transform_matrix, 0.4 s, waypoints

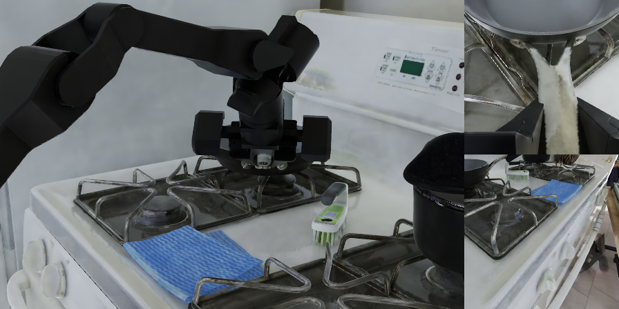R 567 232 97, 42 54 -73, 77 -63 -2, 15. Camera 45 -503 387, 51 81 -30, 84 -54 0
matrix: 0.470 0.774 0.425 0.567 0.552 -0.633 0.542 0.232 0.688 -0.020 -0.725 0.097; gripper: 0.015

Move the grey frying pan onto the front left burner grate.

matrix: 0.469 0.770 0.432 0.566 0.551 -0.637 0.539 0.231 0.690 -0.015 -0.723 0.102; gripper: 0.000
